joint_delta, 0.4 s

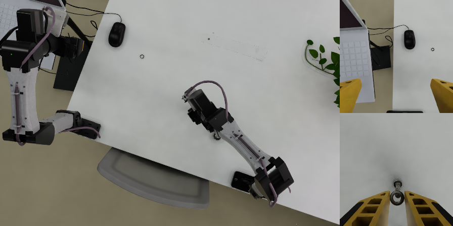R joints 57 104 75 -41 0 0, 222 -55 85, 18 29 -94, 84 -54 0, 18. L joints 13 76 99 -84 6 11, 273 443 315, 49 0 -87, 1 -100 0, 94. Camera 72 8 1246, 8 3 -100, 32 -95 0

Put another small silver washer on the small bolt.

R499500490511502503482
